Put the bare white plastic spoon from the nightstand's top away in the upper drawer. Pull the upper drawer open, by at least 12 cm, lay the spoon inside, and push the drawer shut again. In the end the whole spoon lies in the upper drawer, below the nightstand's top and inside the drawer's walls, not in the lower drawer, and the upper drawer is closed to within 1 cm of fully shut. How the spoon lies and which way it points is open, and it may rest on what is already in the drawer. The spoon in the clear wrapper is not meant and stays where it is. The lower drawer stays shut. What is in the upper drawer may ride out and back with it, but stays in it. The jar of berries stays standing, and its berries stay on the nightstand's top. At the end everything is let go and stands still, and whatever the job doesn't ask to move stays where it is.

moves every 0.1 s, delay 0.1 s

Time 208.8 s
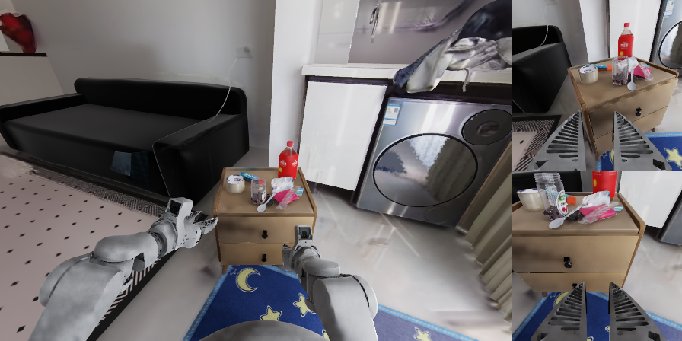C530 R532654380500564577600500500041e536606235 L461623386528547584592512463053e414602239 E500530

R473509524496500500500 L508501527499505502500
R471508524496500500500 L508501527499505502500
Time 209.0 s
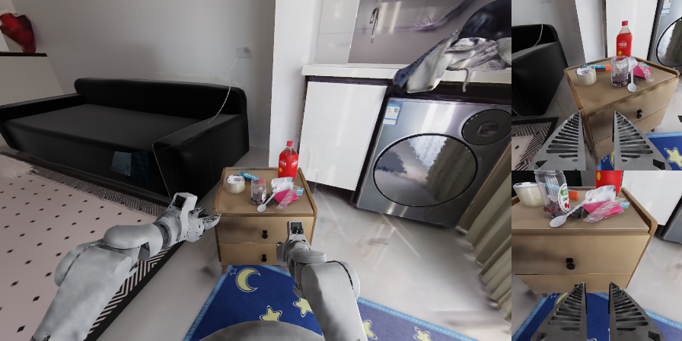C530 R527657385501567575600499500041e534605242 L463624391530548583591513460053e413601245 E500530

R470507524496500501500 L507501528500505502500
R472506523496500501500e492492534 L507500527500505502500
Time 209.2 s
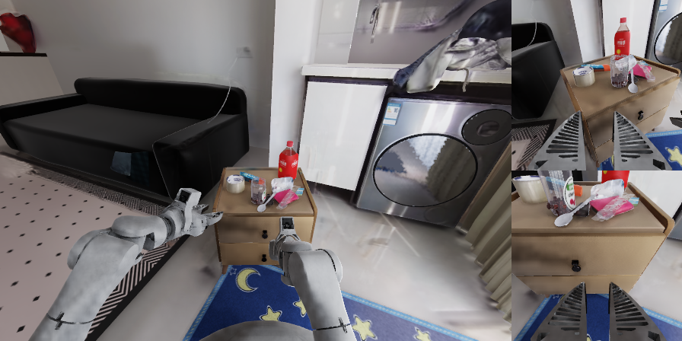C530 R521659389500569572600500500041e531603248 L464625397532549581589514457053e412600252 E500530

R484503515e501497524 L505498517500503501500
R490501514498500500500 L504497514500502501500
